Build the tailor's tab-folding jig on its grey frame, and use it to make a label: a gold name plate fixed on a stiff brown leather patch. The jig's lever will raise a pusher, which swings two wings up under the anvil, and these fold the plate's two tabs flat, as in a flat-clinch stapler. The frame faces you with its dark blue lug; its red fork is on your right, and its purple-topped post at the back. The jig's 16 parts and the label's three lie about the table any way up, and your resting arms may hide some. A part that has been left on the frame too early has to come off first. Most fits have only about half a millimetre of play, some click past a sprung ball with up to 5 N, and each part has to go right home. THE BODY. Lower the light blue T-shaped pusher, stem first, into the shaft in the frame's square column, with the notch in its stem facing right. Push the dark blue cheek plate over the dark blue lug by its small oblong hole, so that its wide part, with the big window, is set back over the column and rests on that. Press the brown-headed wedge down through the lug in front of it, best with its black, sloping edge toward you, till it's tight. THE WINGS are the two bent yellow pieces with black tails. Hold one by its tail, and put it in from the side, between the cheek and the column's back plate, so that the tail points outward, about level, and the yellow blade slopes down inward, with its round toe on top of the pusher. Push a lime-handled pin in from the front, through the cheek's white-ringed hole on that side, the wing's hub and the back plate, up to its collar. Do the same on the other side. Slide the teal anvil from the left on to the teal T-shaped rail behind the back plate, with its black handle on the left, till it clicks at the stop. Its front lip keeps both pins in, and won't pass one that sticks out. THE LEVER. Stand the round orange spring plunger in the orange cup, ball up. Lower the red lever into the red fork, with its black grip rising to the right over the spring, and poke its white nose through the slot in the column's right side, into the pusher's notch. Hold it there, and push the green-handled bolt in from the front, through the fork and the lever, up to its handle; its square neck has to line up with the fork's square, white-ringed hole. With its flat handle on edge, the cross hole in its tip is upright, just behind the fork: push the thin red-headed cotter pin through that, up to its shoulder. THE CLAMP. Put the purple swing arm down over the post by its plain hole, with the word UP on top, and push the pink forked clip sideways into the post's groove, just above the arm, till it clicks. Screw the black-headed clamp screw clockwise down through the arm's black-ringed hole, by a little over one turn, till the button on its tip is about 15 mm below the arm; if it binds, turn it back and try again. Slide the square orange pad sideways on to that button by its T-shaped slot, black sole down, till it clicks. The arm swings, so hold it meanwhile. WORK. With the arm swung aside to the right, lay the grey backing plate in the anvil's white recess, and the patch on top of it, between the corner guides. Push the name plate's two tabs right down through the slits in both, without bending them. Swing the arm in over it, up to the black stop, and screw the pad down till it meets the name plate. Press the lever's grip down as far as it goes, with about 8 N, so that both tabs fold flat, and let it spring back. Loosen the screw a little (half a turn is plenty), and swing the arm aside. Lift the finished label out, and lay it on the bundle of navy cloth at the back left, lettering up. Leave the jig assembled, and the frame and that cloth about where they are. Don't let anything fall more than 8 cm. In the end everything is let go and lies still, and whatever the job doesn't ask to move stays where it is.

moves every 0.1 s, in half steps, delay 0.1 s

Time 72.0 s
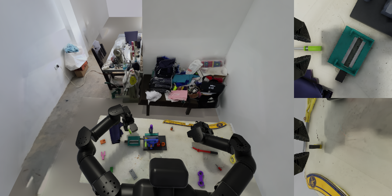C551 R641778380571570506491501600023e630695313 L467780395500600500413500451027e418705327

R548512505501508519500 L499556498499502502500
R551518504500508516500 L499554496
R541528501499506510500 L499540496
R537530500 L497526495
R521526498 L499516498
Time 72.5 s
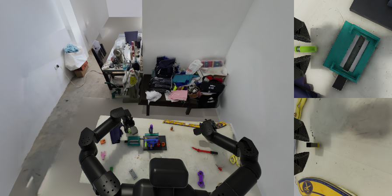C551 R651783382561579503495500600023e635695308 L467791395500600501413500452027e420708327

R513514497 L501512498
R504506501500500500478 L501508498500500500472
R502502501500500500478 L498504499500500500472
R502500501500500500485 L498504499499500502481
R502500501500500500492 L498504499499500502488
